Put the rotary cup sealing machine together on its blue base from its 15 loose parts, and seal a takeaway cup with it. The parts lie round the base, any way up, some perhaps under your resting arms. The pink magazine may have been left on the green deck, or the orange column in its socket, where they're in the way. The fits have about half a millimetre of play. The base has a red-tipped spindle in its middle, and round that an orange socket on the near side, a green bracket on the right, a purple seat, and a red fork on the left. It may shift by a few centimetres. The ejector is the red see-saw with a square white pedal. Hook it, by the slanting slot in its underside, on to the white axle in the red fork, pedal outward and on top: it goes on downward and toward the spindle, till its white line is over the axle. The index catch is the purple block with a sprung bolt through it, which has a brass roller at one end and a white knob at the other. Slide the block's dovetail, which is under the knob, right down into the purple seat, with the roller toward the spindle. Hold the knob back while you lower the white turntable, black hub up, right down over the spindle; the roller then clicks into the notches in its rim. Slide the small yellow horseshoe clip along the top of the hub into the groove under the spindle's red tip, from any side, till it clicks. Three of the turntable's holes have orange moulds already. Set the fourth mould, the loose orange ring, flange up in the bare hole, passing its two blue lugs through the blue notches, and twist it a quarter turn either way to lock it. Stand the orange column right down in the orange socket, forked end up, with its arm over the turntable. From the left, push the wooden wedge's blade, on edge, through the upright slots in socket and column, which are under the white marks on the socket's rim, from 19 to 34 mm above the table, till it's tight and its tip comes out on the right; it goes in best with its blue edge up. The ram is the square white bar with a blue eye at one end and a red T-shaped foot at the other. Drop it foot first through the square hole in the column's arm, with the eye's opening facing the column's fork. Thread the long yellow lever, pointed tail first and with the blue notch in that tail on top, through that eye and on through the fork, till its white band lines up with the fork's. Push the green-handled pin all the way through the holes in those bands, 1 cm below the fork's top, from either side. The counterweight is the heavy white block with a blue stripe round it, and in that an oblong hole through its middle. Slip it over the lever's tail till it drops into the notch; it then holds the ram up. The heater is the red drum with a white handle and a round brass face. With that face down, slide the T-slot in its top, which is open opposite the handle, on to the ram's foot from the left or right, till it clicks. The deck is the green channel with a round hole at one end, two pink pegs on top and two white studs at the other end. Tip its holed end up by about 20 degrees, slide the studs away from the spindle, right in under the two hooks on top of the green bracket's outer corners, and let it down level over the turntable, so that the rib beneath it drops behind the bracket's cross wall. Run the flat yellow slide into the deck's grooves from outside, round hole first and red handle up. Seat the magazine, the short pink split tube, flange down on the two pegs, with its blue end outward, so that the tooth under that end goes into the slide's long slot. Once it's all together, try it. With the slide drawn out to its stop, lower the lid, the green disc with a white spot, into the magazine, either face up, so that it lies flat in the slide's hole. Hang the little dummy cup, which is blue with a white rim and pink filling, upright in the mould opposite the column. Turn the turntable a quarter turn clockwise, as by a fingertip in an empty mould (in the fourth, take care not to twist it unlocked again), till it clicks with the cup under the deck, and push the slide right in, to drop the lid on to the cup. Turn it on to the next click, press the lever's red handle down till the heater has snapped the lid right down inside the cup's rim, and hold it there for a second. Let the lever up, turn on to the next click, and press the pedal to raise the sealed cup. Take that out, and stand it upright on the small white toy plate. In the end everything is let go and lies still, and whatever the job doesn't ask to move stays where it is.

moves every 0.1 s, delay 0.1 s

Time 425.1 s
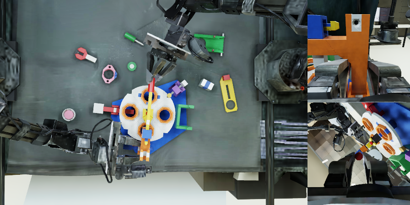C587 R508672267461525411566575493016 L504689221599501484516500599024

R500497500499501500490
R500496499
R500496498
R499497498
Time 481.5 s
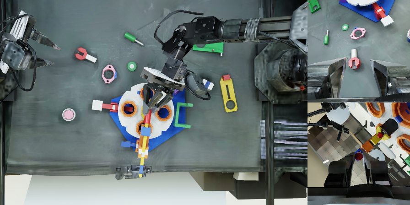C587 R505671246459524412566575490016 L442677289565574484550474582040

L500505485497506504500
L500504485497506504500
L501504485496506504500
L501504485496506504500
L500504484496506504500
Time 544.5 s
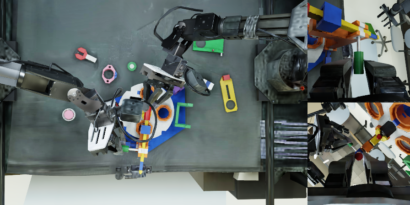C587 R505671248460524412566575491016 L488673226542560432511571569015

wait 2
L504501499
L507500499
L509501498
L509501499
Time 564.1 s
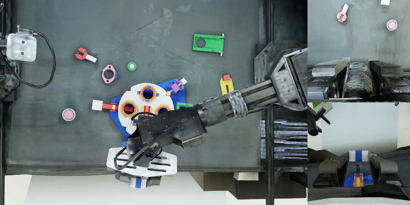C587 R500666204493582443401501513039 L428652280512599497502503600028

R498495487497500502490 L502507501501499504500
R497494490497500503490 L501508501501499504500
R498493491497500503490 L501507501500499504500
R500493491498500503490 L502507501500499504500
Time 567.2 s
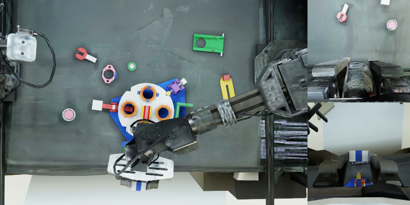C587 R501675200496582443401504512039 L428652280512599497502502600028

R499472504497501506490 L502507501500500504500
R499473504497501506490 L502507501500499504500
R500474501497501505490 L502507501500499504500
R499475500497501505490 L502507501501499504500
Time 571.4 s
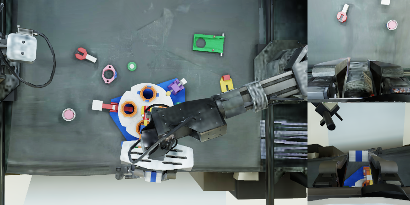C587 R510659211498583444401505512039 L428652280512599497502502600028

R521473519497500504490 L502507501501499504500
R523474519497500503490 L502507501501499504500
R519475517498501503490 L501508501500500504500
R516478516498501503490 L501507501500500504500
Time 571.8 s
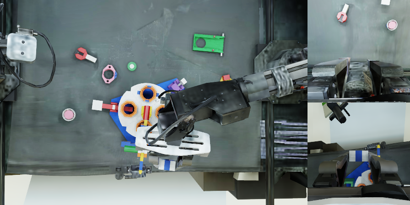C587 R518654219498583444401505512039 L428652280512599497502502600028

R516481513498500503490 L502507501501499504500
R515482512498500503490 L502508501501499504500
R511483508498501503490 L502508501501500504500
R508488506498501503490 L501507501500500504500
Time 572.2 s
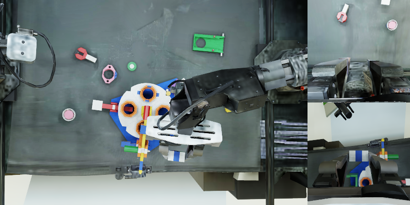C587 R523652224497583444401505512039 L428652280512599497502502600028

R507491505498500503490 L501507501500499504500
R506492504498500503490 L501507501501499504500
R503493502498501503490 L502507501501499504500
R502495500498501503490 L502508501501500504500
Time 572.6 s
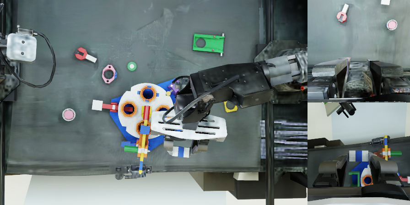C587 R525653226498583444401505511039 L428652280512599497502502600028

R500497499498501503490 L502507501500500504500
R500497498498501503490 L502507501500500503500
R500493499498501503490 L502507501501499503500
R500491499498500503490 L502507501501499504500
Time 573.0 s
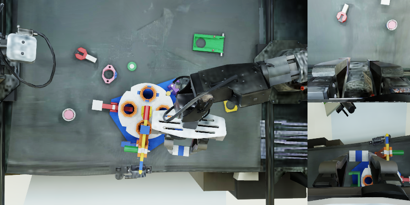C587 R525656226498583444401505512039 L428652280512599497502502600028

R500489498498500503490 L501507501501500504500
R500489498498501503490 L502507501500500504500
R500489498498501503490 L502507501500499504500
R499488499498501503490 L502507501501499504500
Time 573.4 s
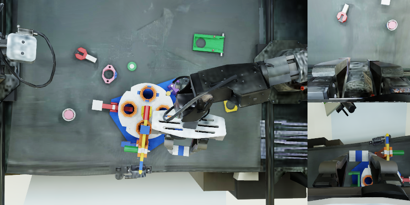C587 R525656226497583444401505512039 L428652280512599497502502600028

R500488499498501503490 L502507501501499503500
R500489498498500503490 L501507501500500504500
R500488498498500503490 L501508501500500504500
R500488499498501503490 L502507501501499504500
R500488499498501503490 L502507501501499504500
R500489499 L502507501501500504500
R500488499499501503490 L501507501500500504500
R500488498498501503490 L501507501500500504500
R499488499498501503490 L502507501501499504500
R500488498498501503490 L502507501501499504500
R500488498498501503490 L502507501501499504500
R496489495499501503490 L502507501500499504500
R485489487499501503490 L502507501500500503500
R469491474498501503490 L502507501501500503500
R458494460498500504490 L502507501501499504500
R453498450498500504490 L502507501500499504500
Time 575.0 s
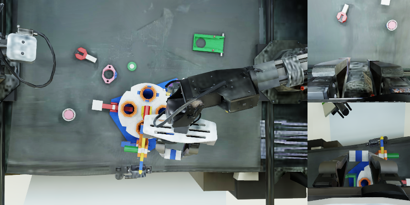C587 R518657222497583444401505513039 L428652280512599497502502600028

R454500445497500505490 L502507501500500504500
R460500445497500505490 L501507501500500504500
R469499453497500505490 L502507501501499504500
R479493466497500505490 L502507501501499504500
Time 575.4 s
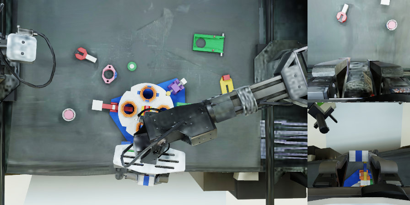C587 R504663205496582444401504512039 L428652280512599497502503600028

R490487480497500504490 L501507501501499504500
R495483491497501504490 L502507501500500504500
R496481495498501504490 L502507501500500503500
R497481495498501504490 L502507501500499503500
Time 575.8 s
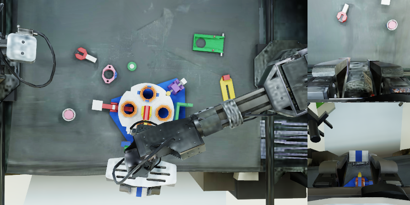C587 R500665200496582443401503512039 L428652280512599497502502600028

R499481495498501504490 L502507501501499504500
R499481496497500504490 L501507501501499504500
R499481495497501503490 L502507501501500504500
R499481495497501503490 L502507501500499504500
R500481495497500504490 L502507501500499504500
R499481496497500504490 L501507501501499504500
R499480496497501504490 L502507501501499504500
R500481495497500503490 L502507501500500504500
R500482495498500503490 L501507501500500504500
R500481495497500504490 L502507501501500503500
R499481495497500504490 L502507501501499503500
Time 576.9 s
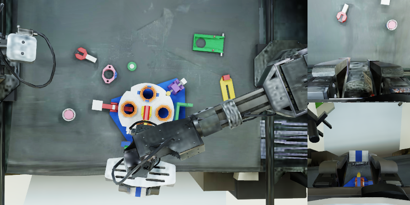C587 R500665200496582443401503512039 L428652280512599497502502600028

R499481496497501504490 L502507501501499504500
R500481495497500503490 L502507501500499504500
R500481495498500503490 L502507501500499504500
R500486496498500503490 L501507500500500504500
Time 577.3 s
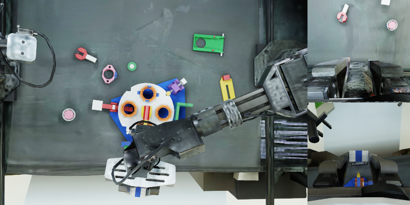C587 R500665199496582443401503512039 L428652280512599497502502600028

R500489495497500504490 L502507501501499504500
R499492496497501504490 L502507501501499504500
R500490496498500503490 L502507501501500503500
R501489496498500503490 L501507501500500504500
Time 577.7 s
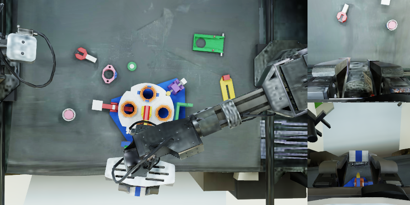C587 R500667199495582443401503512039 L428652280512599497502502600028

R501491496498500503490 L502507501500500504500
R501492496498500503490 L502507501501499504500
R500492496497500503490 L502507501501499504500
R501490496497500503490 L501507501501500504500
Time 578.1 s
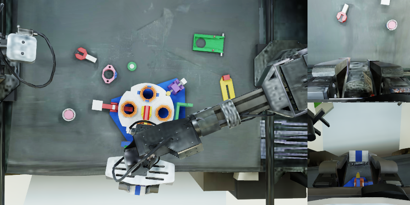C587 R500669200495582443401502512039 L428652280512599497502502600028

R501488495498500503490 L501507501500499504500
R501486496498500503490 L502507501500499504500
R500485495498500503490 L502507501501499504500
R500485496498500503490 L502507501501499504500
R500484496498500503490 L502507501500500503500
R500485496498500503490 L502507501500500504500
R500485496498500503490 L502507501501499504500
R500485496498500503490 L501508501501499504500
R500484496498500503490 L502507501501500503500
R500485496498500503490 L502507501500500504500
R500485496498500503490 L502507501500499504500
R500485496498500503490 L502508501501499504500
R500485496498500503490 L502507501501499503500
R500485496498500503490 L501507501501500504500
R500485496498500503490 L502507501500500504500
R500485496498500503490 L502507501500500504500
R500485496498500503490 L502507501500499504500
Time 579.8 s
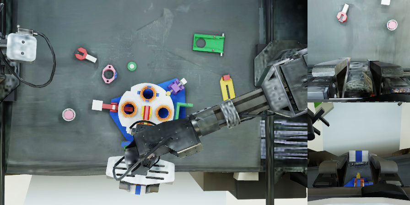C587 R500670200495582443401502512039 L428652280512599497502502600028

R500485496498500503490 L501507501501499504500
R500485496498500503490 L502507501501499503500
R500486496498500503490 L502507501501500503500
R500487497 L502507501500500504500
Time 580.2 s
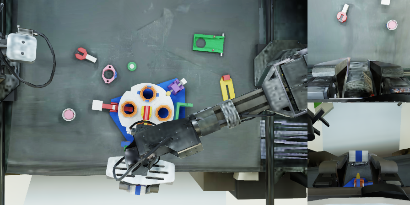C587 R500669199495582443401502512039 L428652280512599497502502600028

R500487497 L502507501500499504500
R501488498 L502507501501499504500
R500488499 L502507501501499504500
R500489499 L501507501500500504500
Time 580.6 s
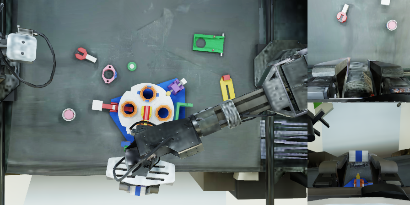C587 R500669199494582443401502512039 L428652280512599497502502600028

R500489499 L501507501500500503500
R500489499 L501507501501499504500
R501489498 L502507501501499504500
R500491499 L502507501501500504500
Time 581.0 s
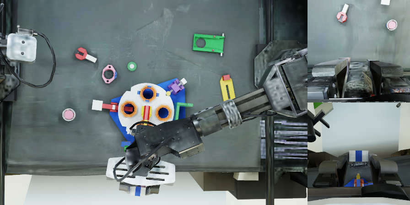C587 R500668199494581442401501512039 L428652280512599497502502600028

R500495499 L502507501500500504500
R500497499 L501507501500499504500
R500497499 L502507501501499503500
R500498499 L502507501501500504500
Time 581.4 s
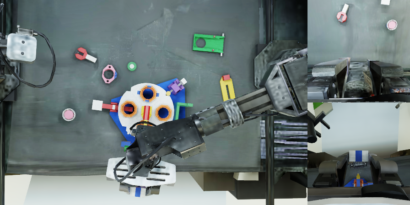C587 R500667199493581442401501512039 L428652280512599497502502600028

R500497499 L502507501500500504500
R500498499 L502507501500499504500
R500497499 L502507501501500503500
R500497499 L502507501501499503500
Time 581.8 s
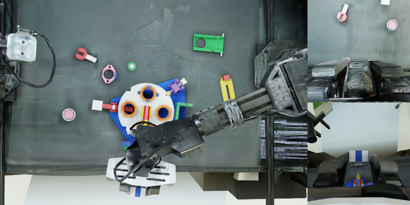C587 R500667199493581442401500512039 L428652280512599497502502600028

R500498499 L502507501501499504500
L502507501500499504500
L502507501500500504500
L501507501500500504500
L502507501501499504500
L501507501501499504500
R500505500 L501507501501499504500
R499509500 L502507501500499503500
R500512500 L502507501500500504500
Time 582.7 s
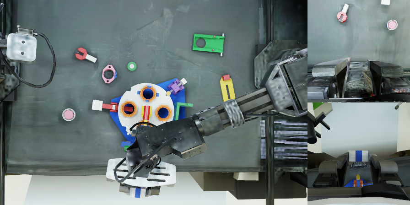C587 R499666198492581441401499512039 L428652280512599497502502600028

R502513503 L502507501500500504500
R503512506 L502507501501499504500
R503511507 L502507501501499503500
R502508509 L501507501501499504500
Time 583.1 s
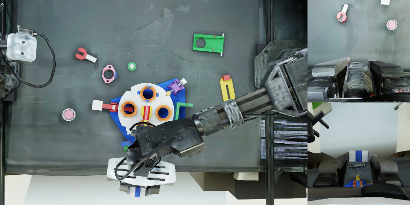C587 R500669198492581441401499512039 L428652280512599497502502600028

R502507511 L502507501500499504500
R501506512 L502507501500500504500
R500506511 L502507501500500504500
R499505508 L502507501501500503500
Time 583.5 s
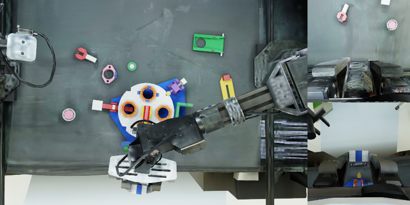C587 R500669200492580441401499511039 L428652280512599497502503600028

R500505506 L502507501501499503500
R501505505 L502507501500499504500
R501505505 L502507501500499504500
R500506505 L502507501501499504500
R500506505 L502507501501499504500
R500506505 L501507501500499504500
R500506505 L501507501500499504500
R501506505 L502507501500500503500
R500506505 L502507501501499504500
R500504504 L502507501501499504500
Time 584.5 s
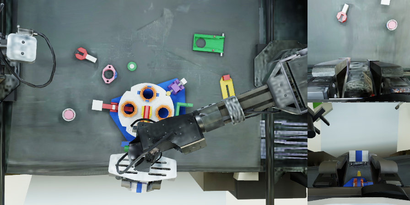C587 R500670201493581441401499511039 L428652280512599497502502600028

R500503504 L502507501500500504500
R499503504 L502507501500500503500
R499503504 L501507501501499504500
R500504504 L502507501501499504500
R499503504 L502507501501499504500
R499503504 L501507501500500504500
R499503504 L501507501500499504500
R500504504 L502507501500499503500
R500503503 L502507501501499504500
R500503503 L502507501501499504500
R500503502 L502507501501500504500
R500503502 L502507501500499503500
R500503502 L502507501500499503500
R500503502 L502507501500499504500
R500503502 L501507501501500504500
R500503502 L501507501501499504500
R500503502 L502507501500499504500
R501503501 L502507501500499504500
R501503500 L502507501501500504500
